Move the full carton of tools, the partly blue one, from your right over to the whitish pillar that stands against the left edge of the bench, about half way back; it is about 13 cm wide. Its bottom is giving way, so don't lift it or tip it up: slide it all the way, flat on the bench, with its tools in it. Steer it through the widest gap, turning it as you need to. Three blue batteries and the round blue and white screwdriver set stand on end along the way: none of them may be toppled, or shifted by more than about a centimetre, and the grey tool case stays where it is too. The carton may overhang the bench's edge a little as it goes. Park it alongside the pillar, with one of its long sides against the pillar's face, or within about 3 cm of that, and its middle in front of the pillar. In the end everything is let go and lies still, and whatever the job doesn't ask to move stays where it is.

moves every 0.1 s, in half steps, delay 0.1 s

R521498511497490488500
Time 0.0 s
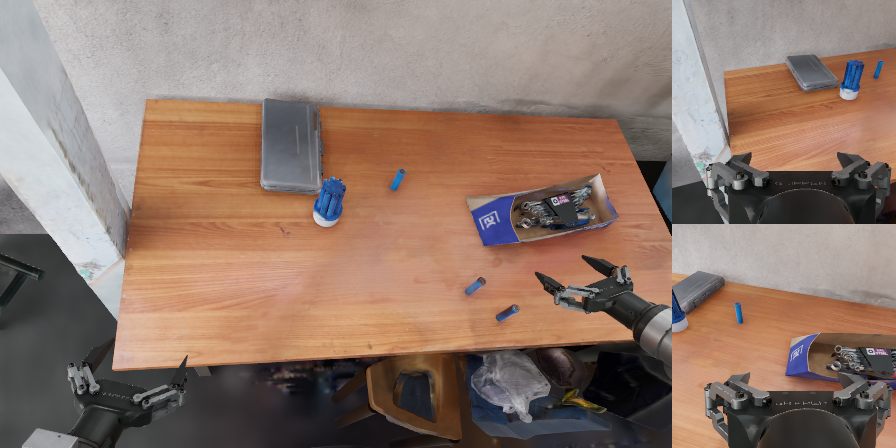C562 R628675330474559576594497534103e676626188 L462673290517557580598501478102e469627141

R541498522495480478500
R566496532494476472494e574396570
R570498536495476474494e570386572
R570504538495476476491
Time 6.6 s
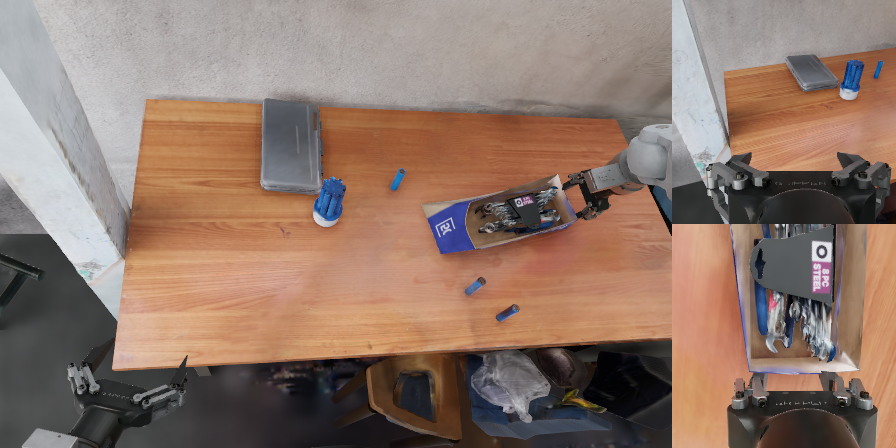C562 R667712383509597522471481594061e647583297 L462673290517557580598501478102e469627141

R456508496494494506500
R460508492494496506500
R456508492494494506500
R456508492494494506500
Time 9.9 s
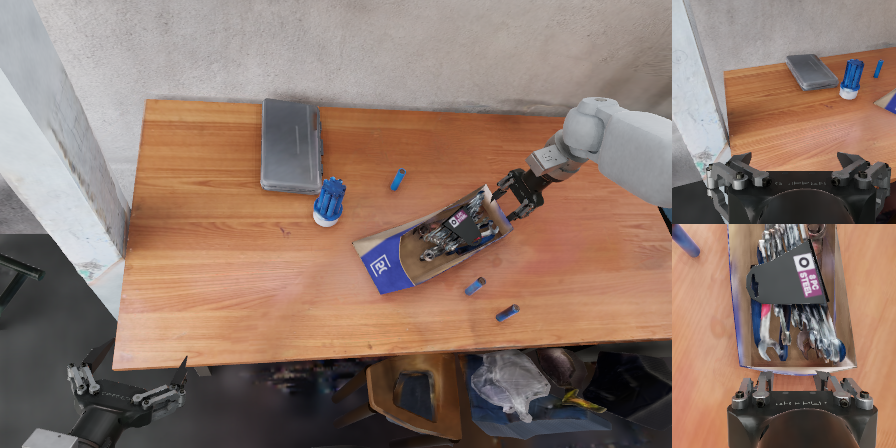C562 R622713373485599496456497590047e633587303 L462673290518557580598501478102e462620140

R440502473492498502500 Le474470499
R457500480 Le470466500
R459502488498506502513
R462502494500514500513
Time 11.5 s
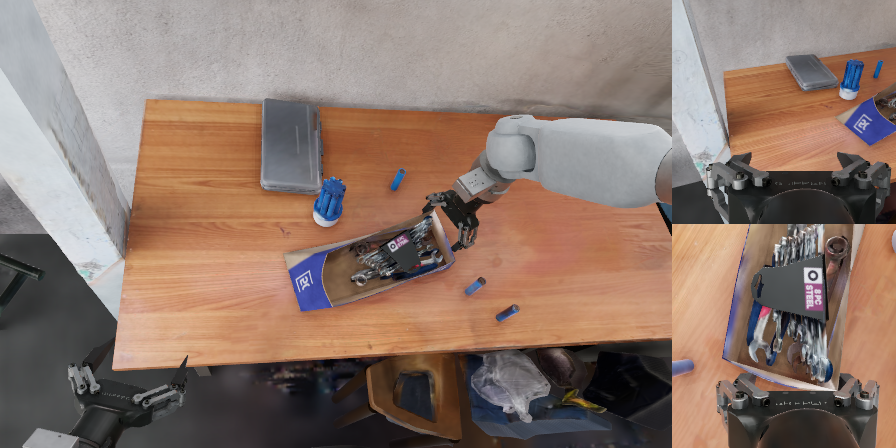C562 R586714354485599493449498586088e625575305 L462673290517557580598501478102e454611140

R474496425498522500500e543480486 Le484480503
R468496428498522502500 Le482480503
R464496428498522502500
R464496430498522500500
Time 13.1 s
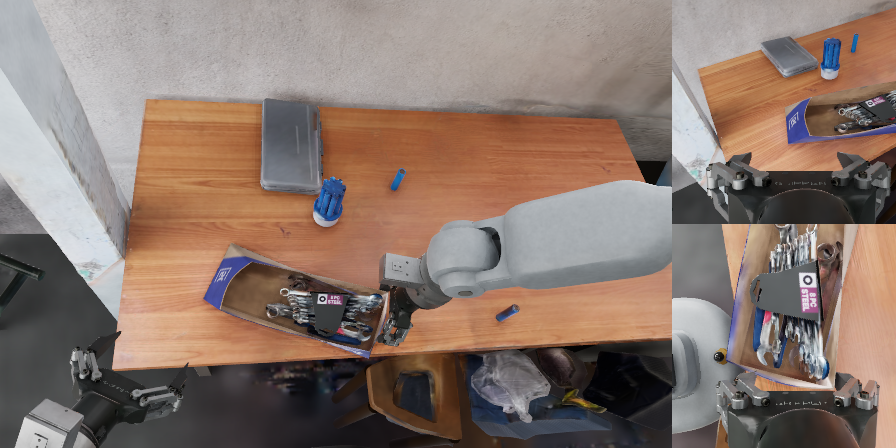C562 R549711310483599503514500599088e624571304 L464673289527567569590509457102e438601150

R434496466500520500500e433494512 L512504501486530507500
R436496471502520498500 L512502505486530505500
R437496477502520500500 L516506507486530503500
R435496478500518502500 L521506511488530501500
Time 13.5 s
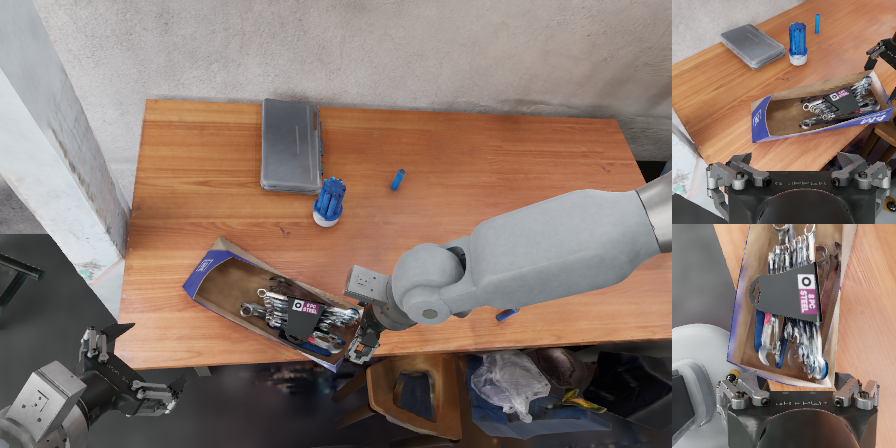C562 R536710303485599506530499596088e614573306 L468673290538575554577506437102e425594163

R445496487500516502500e454508505 L529508510486528495500e447472585
R456496496502514502500e460504502 L535506516483526491500e447472597
R464496500502512500500 L549508523483522489500
R462496502502512500500 L560510527481518485500
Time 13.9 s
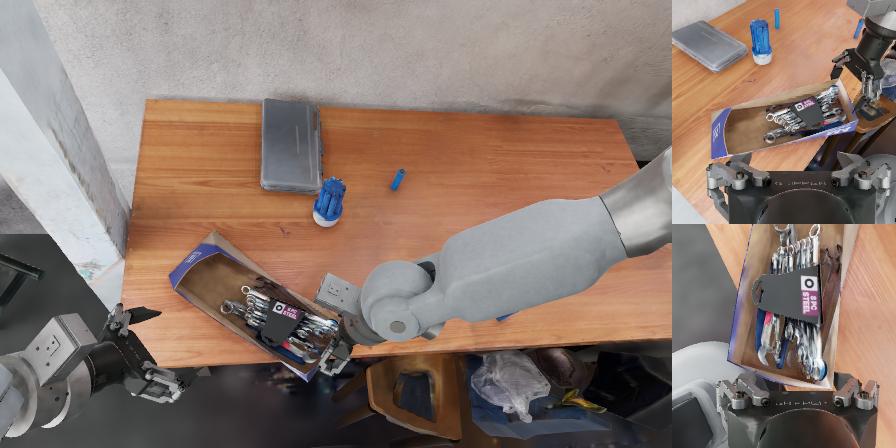C562 R528709299485599506540500592088e607576307 L476674293552577537564495423102e415590180

R472498506502506502500 L541508516487512491500
R500492508 L537510516490506495500
R525488509 L559512517487504491500
R531486508 L559510519490504493500
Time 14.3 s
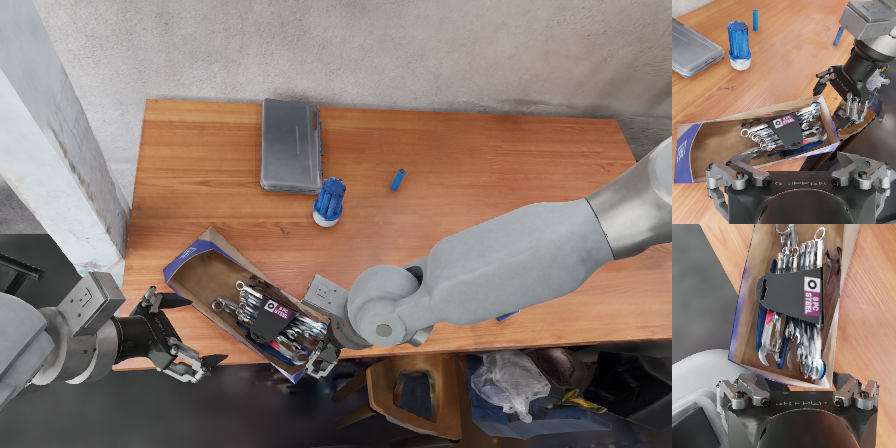C562 R525708297484598507542501591087e606575307 L486675297560576527558483420102e410588196

R523470513 L555514515490502499495
R517454513 L565514516492500500495
R511452513e524470495 L565512512494502500500
R517448515 L564516506496504506500
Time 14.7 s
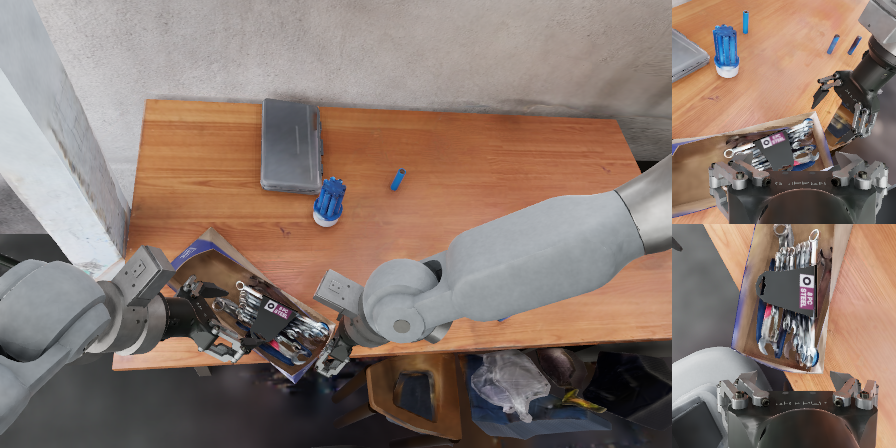C562 R528701297484598507542501591087e610570306 L498677301560577523558479421098e409585212

R521440515 L568520506499504512500
R519442519 L568516498501506510500
R539456524502504498500 L558514495503508514500
R560464529e545442477 L550516497505510518500
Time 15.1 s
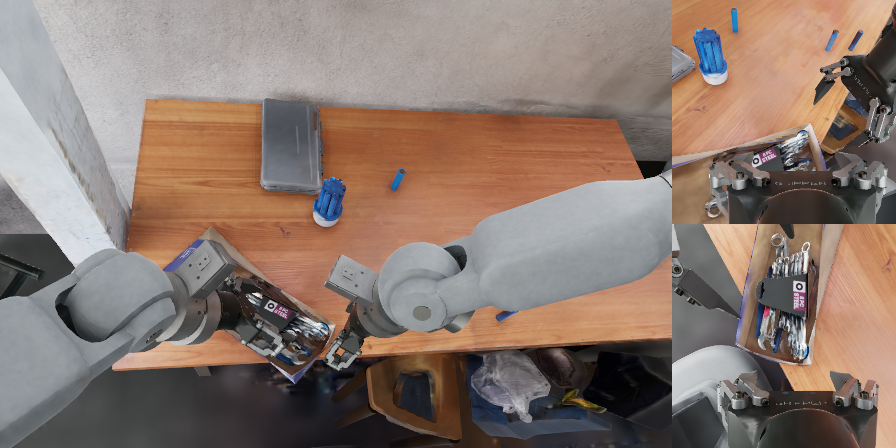C562 R531691299484598507542500591087e616562303 L508680303553582523558485420098e410583227

R568468530e545436472 L554512495507512516500
R572472534502504500506 L544514492505512516500
R576478534502506500506 L538514492505514516500e526466577
R578482532502506498500e542446466 L534512494507514516500e530456578
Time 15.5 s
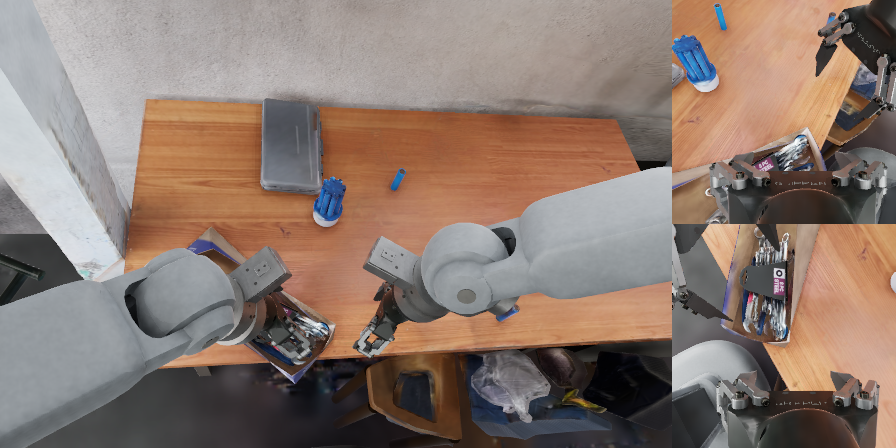C562 R544685303484598507544501590091e626553298 L517682304544587523552496415098e413580240

R576482530e528438462 L526512493507514518500
R580482536502504498500 L525514489505514516500
R580484534500506498500 L524514491505514516500
R553490523e505458474 L518510491500508508500e533460550
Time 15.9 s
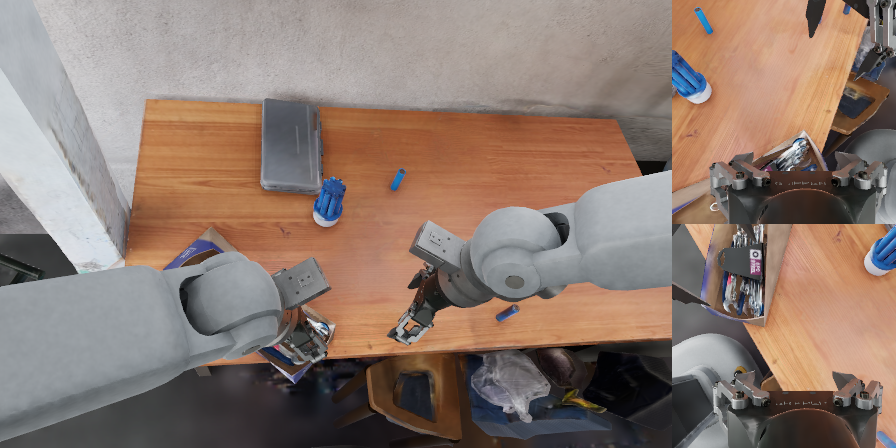C562 R558682307484598507546502589092e633545292 L521684304535590524543507410098e419573253

R551492523502504498507e492450472 L516508491500510508500e539448552
R570490528502502498507 L510512495505514514500
R580488534502506498505 L516514493505514516500
R553490525502506498500e499464474 L510510491501508510500e542462544
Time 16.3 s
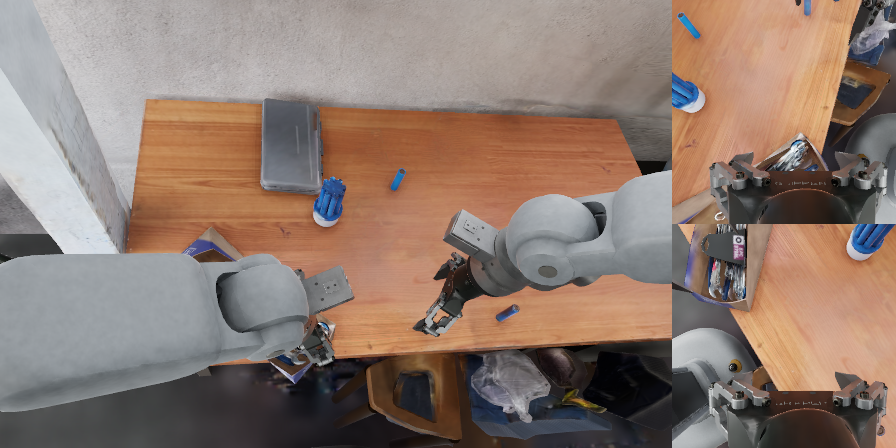C562 R569681311484598507547502588098e636538287 L523686303529592524535513407098e427566263

R551492521e485456475 L514508491500510508500e551450545
R563492525502502498500 L506512496503514512500
R566492528502506498500 L508512494501512512500
R551490525502506500500e499474478 L506510496501510510500e552462535
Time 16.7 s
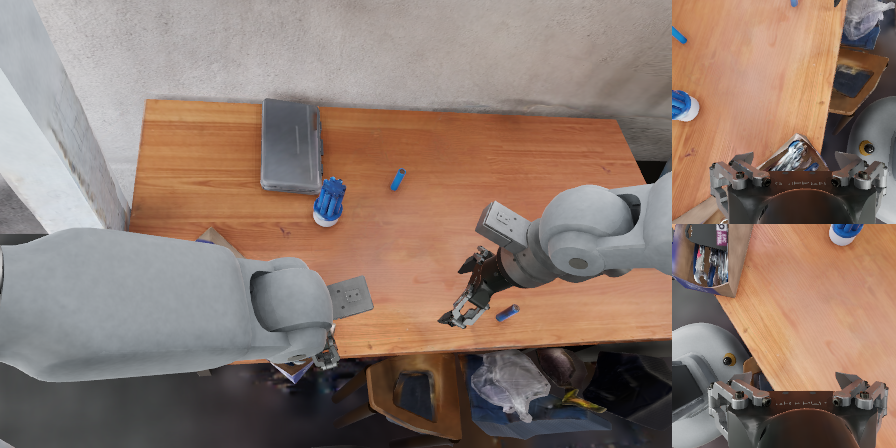C562 R578680313484598507548502587098e637533283 L525687302525594523527516405098e436559271

R535492520e477470485 L508506498500506506500e552454529
R525496517 L504512498503512512500
R513498511 L508518494503522518500
R509498510 L510520491501526520500e599454547
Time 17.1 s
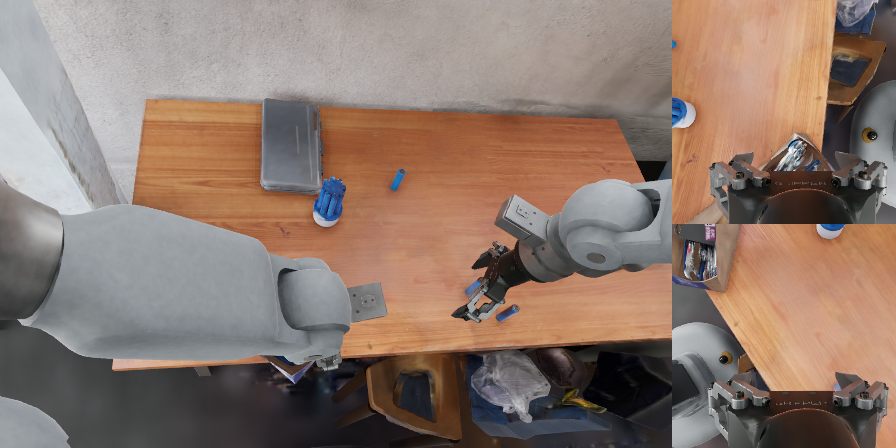C562 R582679314484598507549502587098e635530281 L526689302519596522515519403098e447552277

R509496510e474486499 L512518493499526518500e610446542
R506498508e472484500 L502512500501516512500
R506498506 L502512500501514510500
L502516496499518512500e581468518
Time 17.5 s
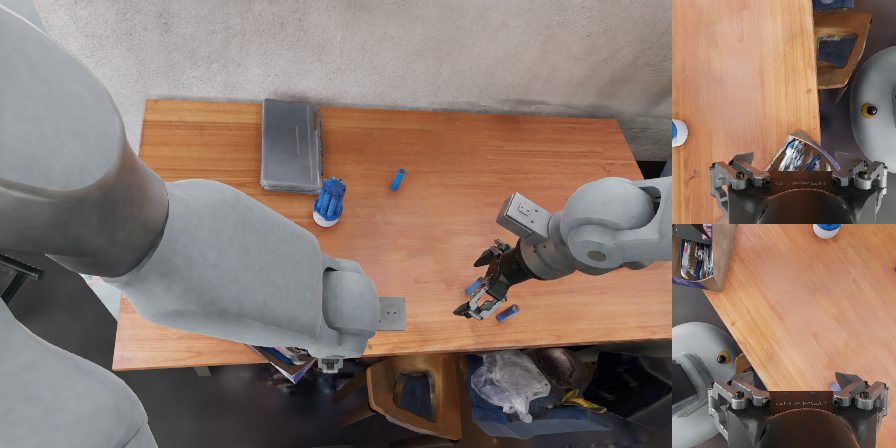C562 R583679316484598508550501587098e633528280 L528691301513597520499520402098e463545283

L504514496499518512500e587464515
L498512500499518512500
L500516498497520512500
L502514498497518510500
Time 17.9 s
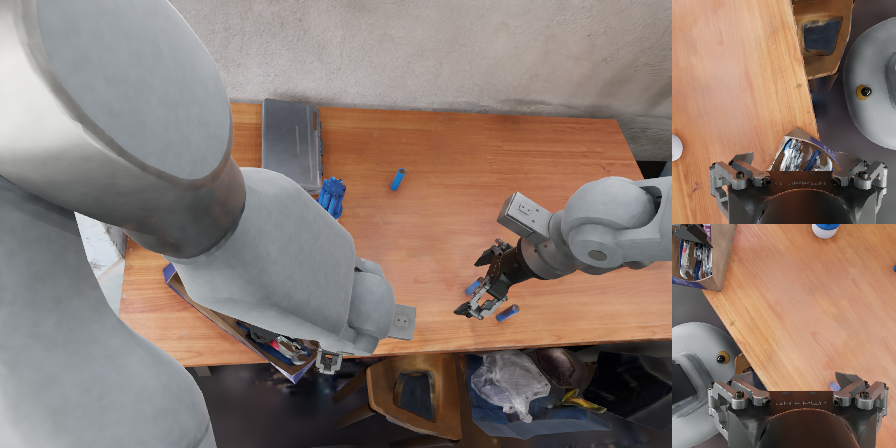C562 R583679316484598508550501587098e633528280 L528693301507598517483518403098e474541285

L500510498498508504500
L498506498
L500506496
L502506496
